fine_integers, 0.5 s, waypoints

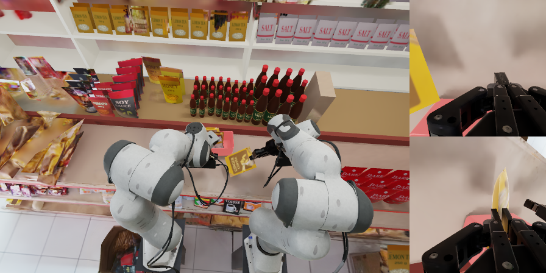R 364 -167 167, -6 58 -81, -36 75 56, 8. L 359 52 83, 0 -17 -98, 3 98 -17, 1. Camera -153 39 1250, 50 3 -87, 7 -100 1
36437,-16677,16713,-5597,28862,9431,850,35922,5199,8321,417,31267,-2726,126

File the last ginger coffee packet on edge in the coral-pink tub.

37986,-10545,21713,-12184,27452,5930,0,34882,19160,11321,221,30989,-4919,149
